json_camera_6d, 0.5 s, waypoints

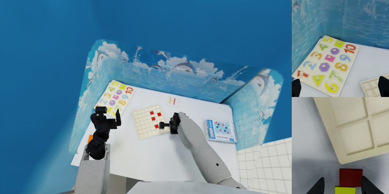R 191 229 902, 1 53 85, 4 -85 52, 42. L -189 74 674, -1 -60 80, 100 -1 1, 89. Base. Head 0 60. Camera 913, -1 -50 -87
{"right": {"position": [0.191, 0.229, 0.902], "rotation": [-0.999, -0.026, 0.034, 0.040, -0.850, 0.525], "gripper": 0.042}, "left": {"position": [-0.189, 0.074, 0.674], "rotation": [-0.004, -0.800, -0.599, 1.000, -0.009, 0.006], "gripper": 0.089}, "base": [0.000, 0.000, 0.000], "head": [0.000, 1.041]}

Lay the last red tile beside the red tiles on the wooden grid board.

{"right": {"position": [0.191, 0.221, 0.903], "rotation": [-0.999, -0.028, 0.032, 0.041, -0.853, 0.521], "gripper": 0.043}, "left": {"position": [-0.189, 0.074, 0.674], "rotation": [-0.004, -0.800, -0.600, 1.000, -0.009, 0.006], "gripper": 0.089}, "base": [0.000, 0.000, -0.001], "head": [0.000, 1.041]}
